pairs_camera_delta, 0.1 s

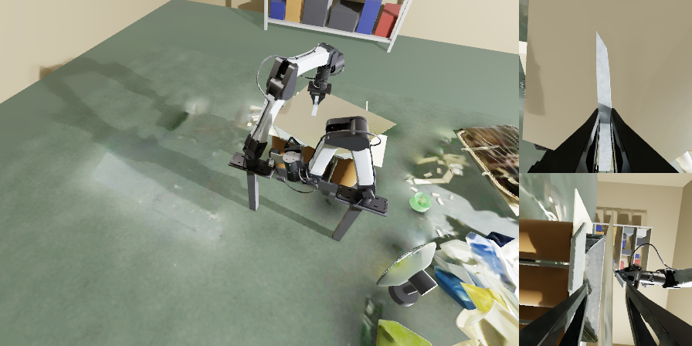R 142 -130 1068, 2 -78 63, -8 -63 -77, 51. L 272 -340 1152, 0 56 83, 97 20 -14, 18. Camera 877, 0 -59 -81

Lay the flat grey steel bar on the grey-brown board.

R: position x=-4 y=-3 z=-1 rotation rx=+0.5 ry=-0.3 rz=+2.1 grip=+1 | L: position x=+32 y=+14 z=-13 rotation rx=+2.4 ry=+0.2 rz=-0.2 grip=-18
